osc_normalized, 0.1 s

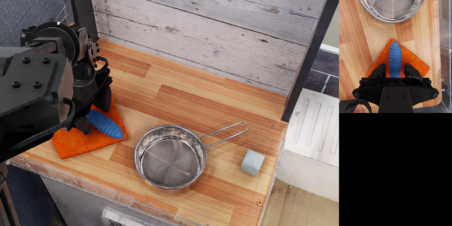R 279 118 29, 0 0 -100, -99 16 0, 36. Camera -1 -129 601, 48 21 -85, 40 -91 0

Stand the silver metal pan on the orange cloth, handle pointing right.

[-0.016, -0.025, 0.067, -0.004, 0.012, 0.000, -0.43]
